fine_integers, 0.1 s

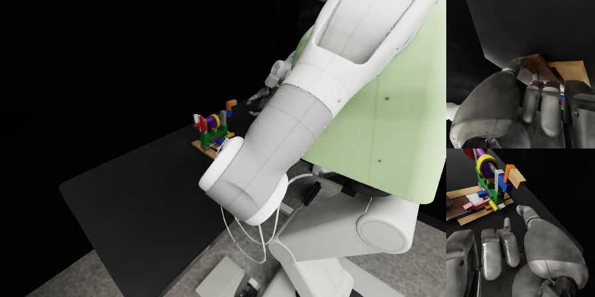R 424 -163 162, 67 68 -31, 51 -12 85, 29, tips -46 -77 197, -44 -114 198, -24 -79 96, -4 -83 91, 16 -88 80. L 314 35 35, -6 -52 -85, 99 -11 -1, 23, tips -43 78 196, -43 111 196, -25 76 99, -5 79 94, 14 82 85. Camera -67 610 564, 53 -62 -57, -76 -65 0
42360,-16298,16232,14007,19514,17294,2901,-4627,-7696,19712,-4369,-11359,19764,-2395,-7864,9607,-429,-8268,9075,1627,-8833,7957,31446,3522,3482,20291,18170,-5743,2343,-4299,7828,19560,-4317,11099,19616,-2484,7629,9939,-472,7869,9422,1412,8223,8453

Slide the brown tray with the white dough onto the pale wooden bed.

42365,-16293,16242,14021,19498,17318,3113,-4608,-7733,19699,-4341,-11280,19740,-2394,-7863,9608,-429,-8268,9075,1627,-8833,7957,32103,3408,3492,20271,18184,-5753,0,-4334,7759,19589,-4321,11106,19618,-2485,7630,9937,-477,7877,9412,1412,8223,8452
